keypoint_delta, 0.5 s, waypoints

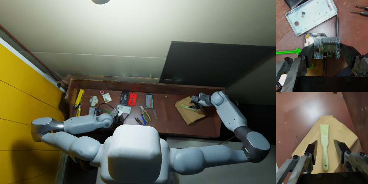R 434 1206 347, -33 94 12, 35 0 94, 38. L -151 1277 255, 22 94 26, 77 0 -64, 55. Camera 1331, 0 93 36, 100 0 0

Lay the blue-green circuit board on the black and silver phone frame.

R500500500498500496502500504 L473524520493500503515500493
